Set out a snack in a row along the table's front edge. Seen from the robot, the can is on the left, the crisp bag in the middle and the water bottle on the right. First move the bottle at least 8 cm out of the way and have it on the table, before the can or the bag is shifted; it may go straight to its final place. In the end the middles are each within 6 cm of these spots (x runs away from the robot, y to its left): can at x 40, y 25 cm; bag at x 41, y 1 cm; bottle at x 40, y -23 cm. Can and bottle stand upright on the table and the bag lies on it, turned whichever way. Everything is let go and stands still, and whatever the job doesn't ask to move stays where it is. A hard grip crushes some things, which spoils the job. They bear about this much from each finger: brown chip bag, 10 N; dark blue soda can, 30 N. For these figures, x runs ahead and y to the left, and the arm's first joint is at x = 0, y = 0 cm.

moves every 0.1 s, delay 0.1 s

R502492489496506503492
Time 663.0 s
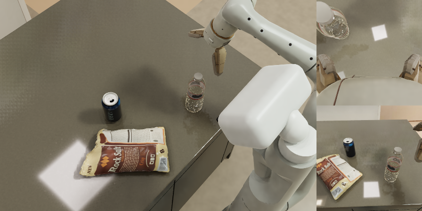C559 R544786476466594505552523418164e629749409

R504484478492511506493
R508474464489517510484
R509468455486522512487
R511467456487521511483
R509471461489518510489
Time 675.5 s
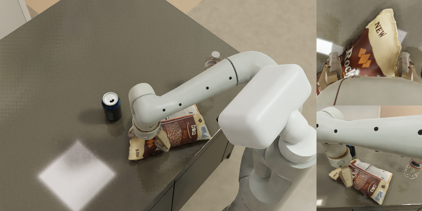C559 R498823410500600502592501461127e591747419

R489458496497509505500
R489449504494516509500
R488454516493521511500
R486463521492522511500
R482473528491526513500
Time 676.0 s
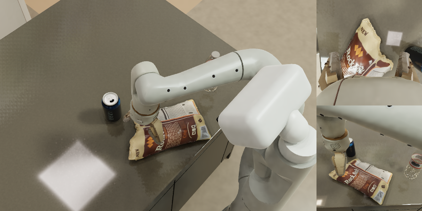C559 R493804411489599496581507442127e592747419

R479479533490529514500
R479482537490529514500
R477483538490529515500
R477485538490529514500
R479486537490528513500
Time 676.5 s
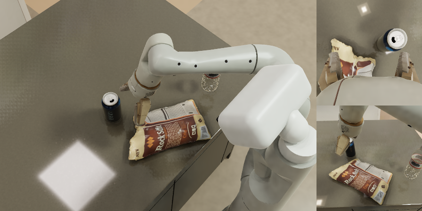C559 R480792429457590492535508407127e600747419

R483489530492522511504
R488492524495517508500
R494497513497509503500
R499501504
hold
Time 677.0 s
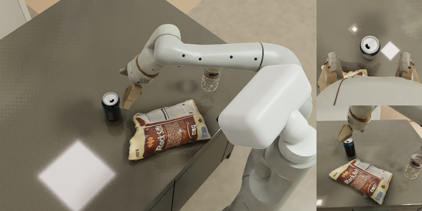C559 R474787440443582497505500400130e602747419

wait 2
R493512500
R486524500
R482534499501500499495
R481536499501500499495
R484530499500499499492
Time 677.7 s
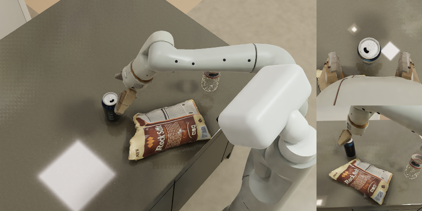C559 R468796440443582498505501400128e599747420

R488524499500499499495
R489520498500500500486
R489520498500500500488
R494513499500499500464
R498507499501500499469
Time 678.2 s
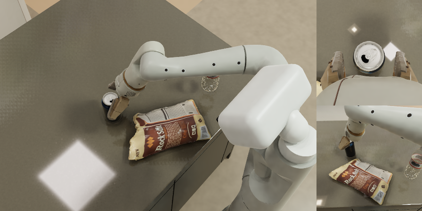C559 R462807440443582497505500400105e594748421

R500503499501500499464
R499501498500499500479
R499491498500499500490
R500483499500500500494
R499478499500500501494
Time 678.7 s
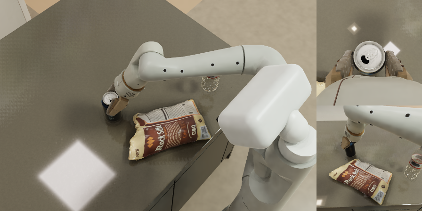C559 R462806439444582498505501400068e593748421

R499478500500500501494
R499486499500500500504
R499494499
hold
hold
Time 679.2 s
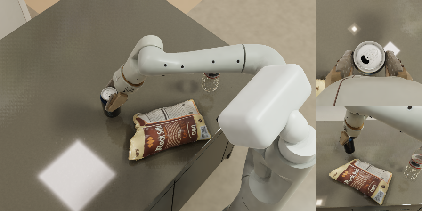C559 R462800439443582498505501400068e592747421

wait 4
R502488491
R503476482
R504467467
R506466456
R508477444
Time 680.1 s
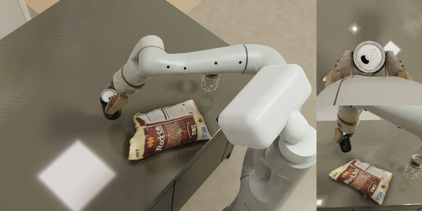C559 R463791430444583498504500400068e594747420

R510490437
R512498433
R512498433
R511501437
R510504442
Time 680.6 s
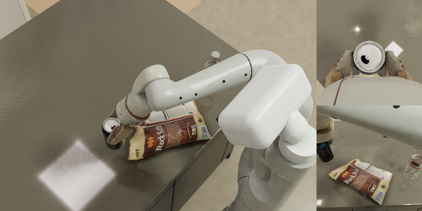C559 R468787399443582498504500400068e598746417

R508511455
R506516465
R504524480
R502529489
R502531498
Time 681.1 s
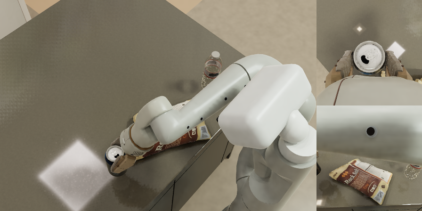C559 R471795381443582497505500400068e597746416

R501530500
R501524501
R501519501
R501511501500500501514
R501505500500500501514
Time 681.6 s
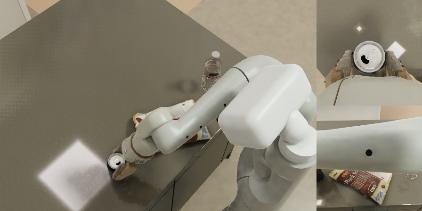C559 R471807380443582497505500400070e598746416

R501501500500500500540
R500500500501500500538
R500500500500500500524
R500500499500500500506
hold
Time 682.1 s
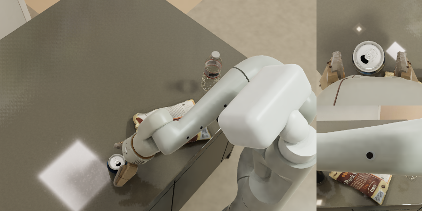C559 R471807380443582497505501400117e599746416

hold
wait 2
R507485501500500500505
R514471501500500500505
R520457502500500501508
R523451503500500501506
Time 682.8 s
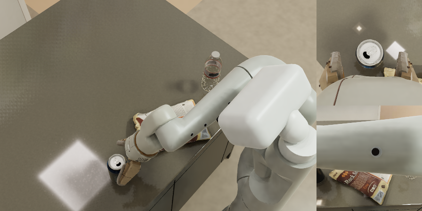C559 R475800380443582498506501400123e602746416

R520455502499500501507
R517464501
R509481501
R503493500
hold
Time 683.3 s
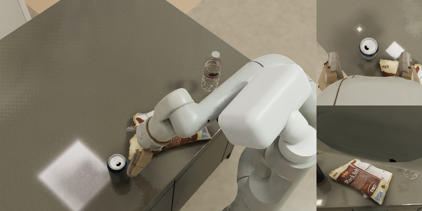C559 R483784381443582497505501400130e608747415

hold
hold
hold
hold
hold
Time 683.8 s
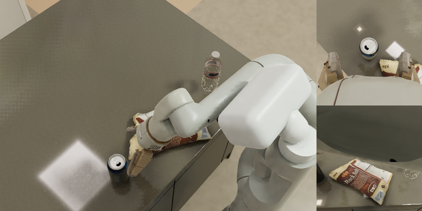C559 R483784381443582497506500400130e608747415

hold
hold
hold
hold
hold
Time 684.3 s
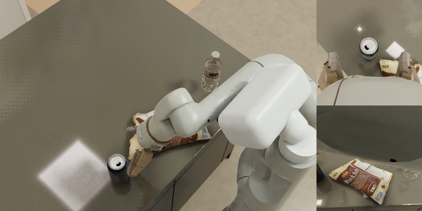C559 R483784381443582497506500400130e608747415

hold
hold
hold
hold
hold
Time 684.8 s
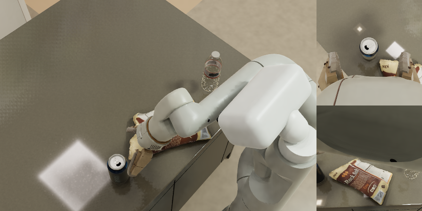C559 R483784381443582497506500400130e608747415

done
